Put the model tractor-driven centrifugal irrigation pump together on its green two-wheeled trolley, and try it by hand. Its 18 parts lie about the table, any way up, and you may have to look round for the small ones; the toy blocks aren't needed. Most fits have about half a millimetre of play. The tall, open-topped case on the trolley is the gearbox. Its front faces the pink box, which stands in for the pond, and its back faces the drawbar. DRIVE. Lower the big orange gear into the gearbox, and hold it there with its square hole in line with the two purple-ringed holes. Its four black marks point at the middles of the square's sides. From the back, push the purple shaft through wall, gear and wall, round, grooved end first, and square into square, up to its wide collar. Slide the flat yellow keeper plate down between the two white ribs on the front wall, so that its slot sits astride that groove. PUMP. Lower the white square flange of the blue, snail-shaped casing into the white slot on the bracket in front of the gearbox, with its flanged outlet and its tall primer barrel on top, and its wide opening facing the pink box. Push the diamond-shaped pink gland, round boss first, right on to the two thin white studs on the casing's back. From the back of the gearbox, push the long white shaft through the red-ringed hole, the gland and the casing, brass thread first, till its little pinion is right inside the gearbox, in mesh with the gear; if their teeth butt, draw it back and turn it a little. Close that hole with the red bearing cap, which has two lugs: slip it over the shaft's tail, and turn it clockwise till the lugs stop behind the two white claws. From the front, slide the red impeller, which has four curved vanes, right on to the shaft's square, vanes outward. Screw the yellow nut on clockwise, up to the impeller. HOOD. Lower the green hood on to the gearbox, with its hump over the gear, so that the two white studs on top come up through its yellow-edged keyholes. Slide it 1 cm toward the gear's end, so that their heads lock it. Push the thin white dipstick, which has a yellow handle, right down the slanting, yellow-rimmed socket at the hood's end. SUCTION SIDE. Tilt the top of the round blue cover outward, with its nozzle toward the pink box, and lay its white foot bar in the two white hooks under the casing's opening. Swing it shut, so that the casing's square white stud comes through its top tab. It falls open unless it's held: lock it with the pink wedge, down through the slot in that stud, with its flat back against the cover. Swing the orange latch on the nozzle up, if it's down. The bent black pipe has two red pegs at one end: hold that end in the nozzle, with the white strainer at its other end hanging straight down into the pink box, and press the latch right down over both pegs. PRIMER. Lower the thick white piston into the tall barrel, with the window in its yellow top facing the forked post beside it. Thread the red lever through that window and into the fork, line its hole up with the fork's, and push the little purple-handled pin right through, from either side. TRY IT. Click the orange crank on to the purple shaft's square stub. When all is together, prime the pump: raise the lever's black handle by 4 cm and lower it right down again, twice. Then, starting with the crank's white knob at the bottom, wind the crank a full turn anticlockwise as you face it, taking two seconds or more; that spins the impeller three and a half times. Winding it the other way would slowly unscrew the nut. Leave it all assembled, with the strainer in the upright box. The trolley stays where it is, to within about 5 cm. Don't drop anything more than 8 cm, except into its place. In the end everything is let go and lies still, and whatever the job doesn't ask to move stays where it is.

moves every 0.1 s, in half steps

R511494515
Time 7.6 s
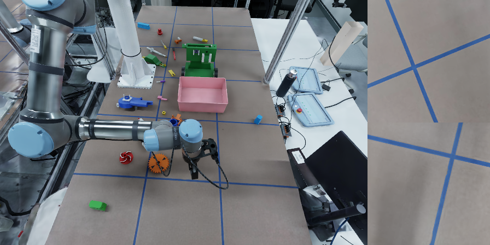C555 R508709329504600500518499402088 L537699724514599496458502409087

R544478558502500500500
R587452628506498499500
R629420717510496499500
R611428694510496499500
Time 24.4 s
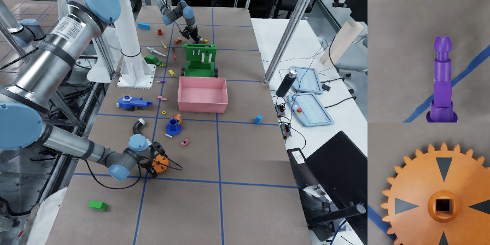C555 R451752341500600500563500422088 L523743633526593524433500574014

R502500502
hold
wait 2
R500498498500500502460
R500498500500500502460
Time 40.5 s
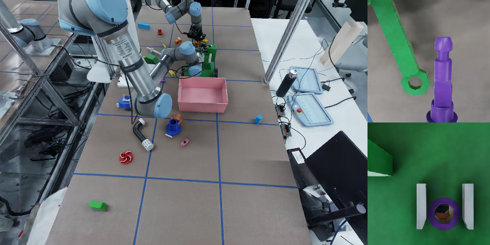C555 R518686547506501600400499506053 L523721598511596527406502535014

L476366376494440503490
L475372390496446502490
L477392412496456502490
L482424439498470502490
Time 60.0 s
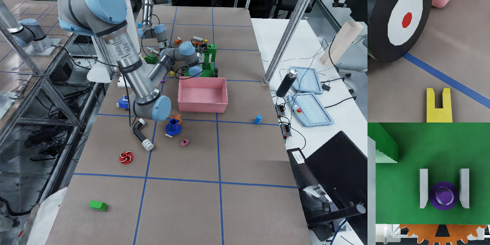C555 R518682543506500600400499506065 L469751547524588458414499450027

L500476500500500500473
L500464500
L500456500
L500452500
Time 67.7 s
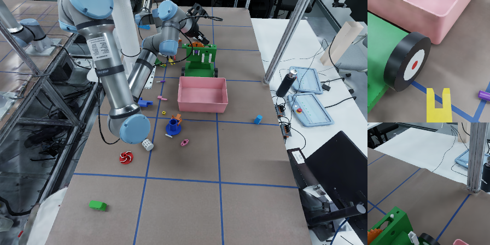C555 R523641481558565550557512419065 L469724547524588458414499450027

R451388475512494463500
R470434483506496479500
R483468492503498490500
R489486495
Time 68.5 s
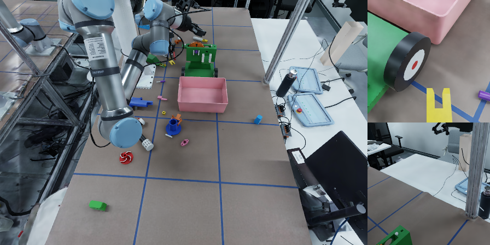C555 R519629479564555553560507420065 L469724547524588458414499450027

hold
hold
R505506506502502500500
R512516523508504501500
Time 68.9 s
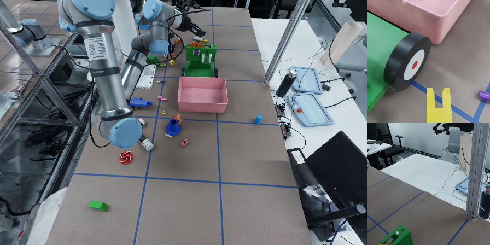C555 R518629479564555553560507420065 L469724547524588458414499450027

R523532550518508502500
R532552585531512505500
R536572621545518508500
R531594652559522510500
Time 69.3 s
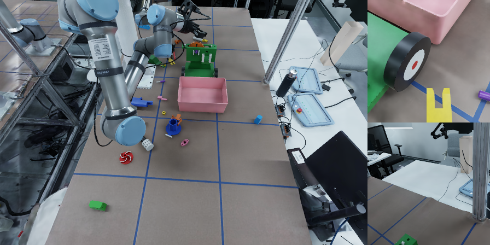C555 R522635488566550556556517419065 L469724547524588458414499450027

R517614677572528515500
R492632692584532522500
R463646696595534529500
R430656694602538536500
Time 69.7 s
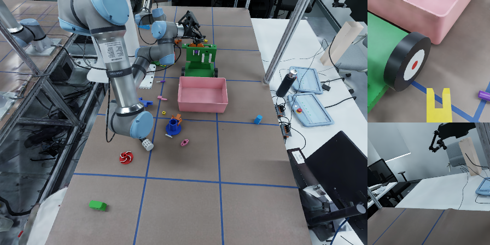C555 R522650510570536562543548423065 L469724547524588458414499450027

R436622645579528531500
R410626631582530536500
R389632615584532540500
R363642606589534548500
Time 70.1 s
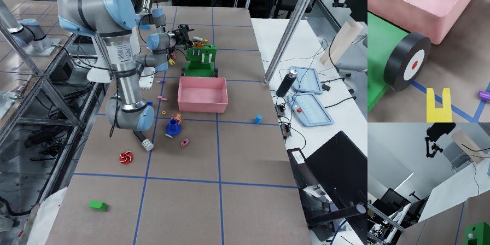C555 R512666527574524563525577442065 L469724547524588458414499450027

R344646589591536551500
R336642570587536552500
R342628549577534549500
R360608532562530542500
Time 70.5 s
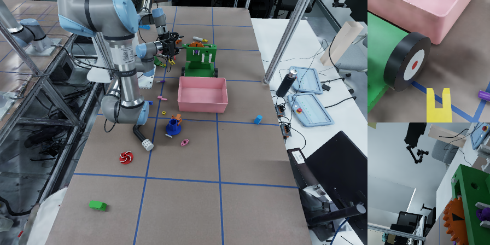C555 R493683537579517559500596472065 L469724547524588458414499450027

R393580518545522532500
R429552511530514519500
R460530506517508510500
R480516504509504505500
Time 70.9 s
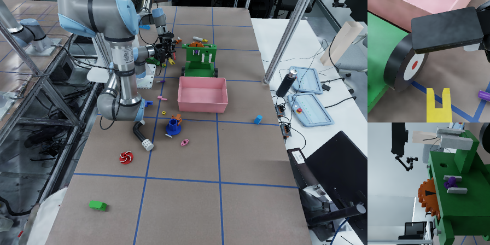C555 R483691538581517556489598487065 L469724547524588458414499450027

R492506503
R496502502
hold
hold
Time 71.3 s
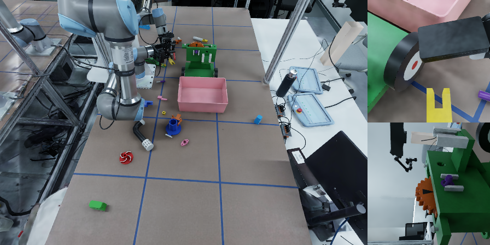C555 R482691538581517556488598488065 L469724547524588458414499450027

L499492506502502500490
L496470520508506499490
L492436543516514500490
L489400571524522502490
L481370598530528503490
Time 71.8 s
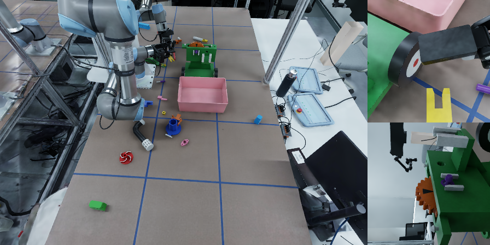C555 R482691539581517556488599488065 L468717551522590462411502454027

L475352621535532505490
L469348634535532507490
L468360632531530507490
L472390609523524506490
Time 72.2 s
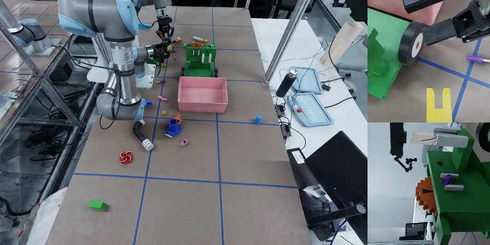C555 R482691539581517556488598488065 L465700565515595472406505466027

L481426576515516505490
L488456547508510503490
L495476527504504502490
L497488514
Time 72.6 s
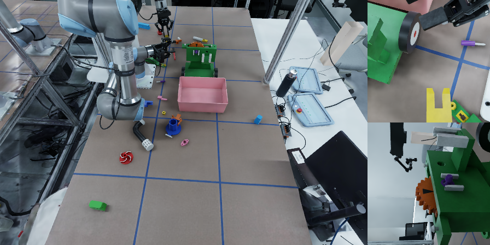C555 R482691539581517556488598488065 L463693572512596476404505472027

L499494506
L498498504
hold
hold
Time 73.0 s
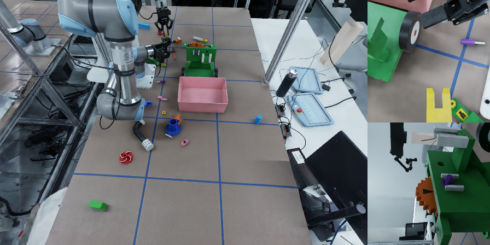C555 R482691539581517556488598488065 L463692573512596476404505472027

hold
L509498493502504498490
L534490475503510490490
L570476451508520477490
L610456427513530467490
L642432408518538456490
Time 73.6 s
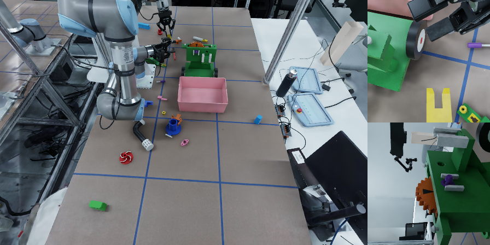C555 R482691539581517556488598488065 L470690569518596478403513479027

L661408398523544452490
L663390400525544451490
L648386411526540455490
L616402433523532466490
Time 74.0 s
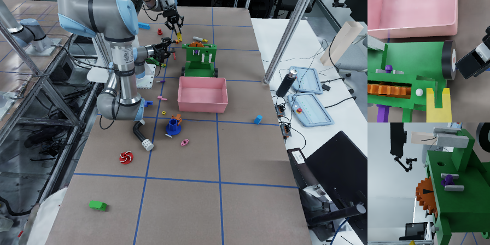C555 R482691539581517556488598488065 L489678557533593483406533498027

L578430456516520476490
L546456474509512487490
L525476486505506493490
L513488493
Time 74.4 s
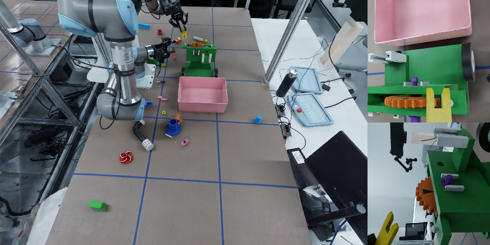C555 R482691539581517556488598488065 L496672553539591485409540506027

L508494495
L504498498
L504498498
hold
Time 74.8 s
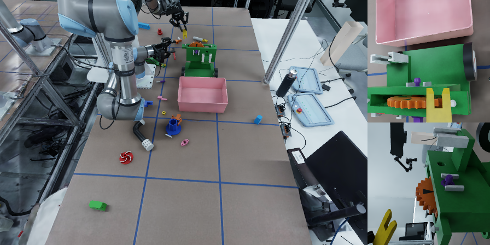C555 R482691539581517556488599488065 L497671553539591485409540507027

hold
L502504498
L507516491507494505490
L516530480515488511490
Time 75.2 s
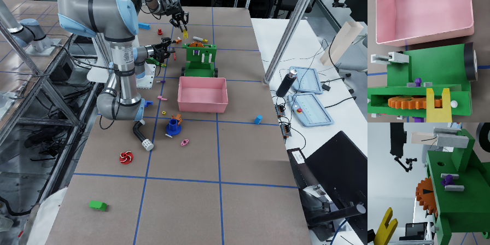C555 R482691539581517556488599488065 L497672552539591486409540507027

L527542469526480518490
L536544460536470523490
L542536454545462530490
L544516452551452533490
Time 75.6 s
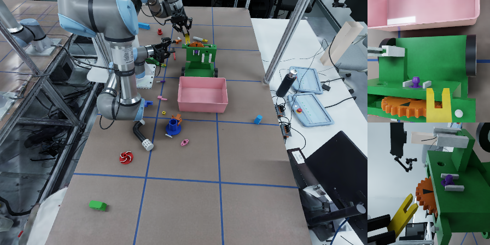C555 R482691539581517556488599488065 L501677548531595503405531502027

L539486450554444537490
L529448451556436539490
L515408452556430539490
L500372456556426537490
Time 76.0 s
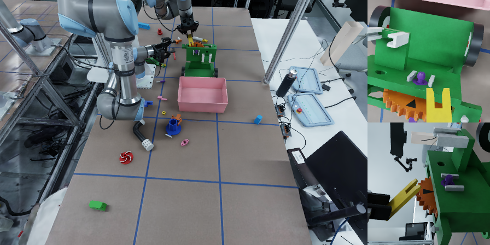C555 R482691539581517556488599488065 L505675543515595528403519487027

L486346457553426533490
L474330460549428529490
L466332465542434524490
L463348469534444521490
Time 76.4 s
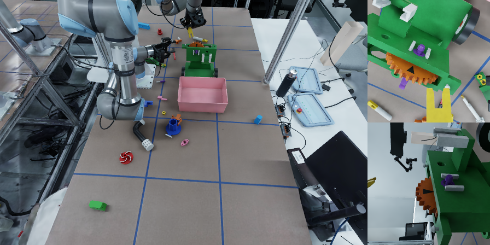C555 R482691539581517556488599488065 L504655537488586550410511458027

L468382477523458514490
L476422484515474509490
L485454491509484505490
L491476495504492502490
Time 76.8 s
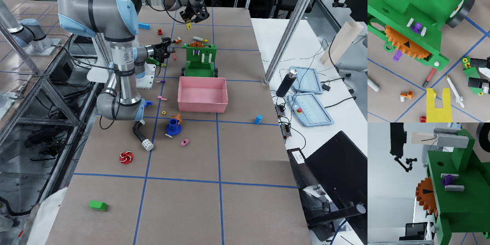C555 R482691539581517556488599488065 L501644535477581554416511447027

L496488498
L498494498
hold
hold
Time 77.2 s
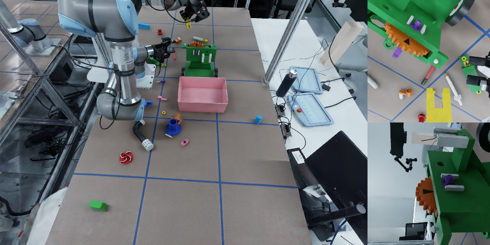C555 R482691539581517556488599488065 L500642535476580555416511446027

hold
L506512499502504502490
L522538498511516505490
L544578496521534510490
L564622494534554517490
L578658495544572524490
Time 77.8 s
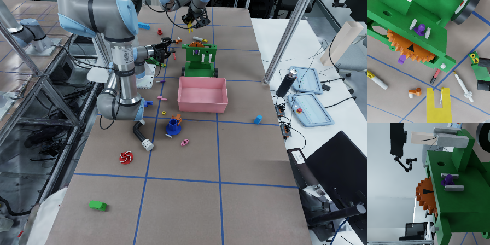C555 R482691539581517556488599488065 L505650535480575563411512457027

L582682496551582529490
L576686499553584531490
L564672500549576531490
L546638500541560526490
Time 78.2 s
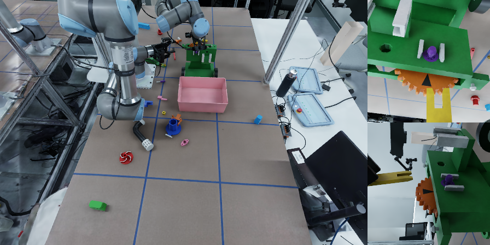C555 R482691539581517556488599488065 L515671534496558581401506491027

L528594499528540517490
L516556498517524510490
L506530497509514505490
L502516498504508504490
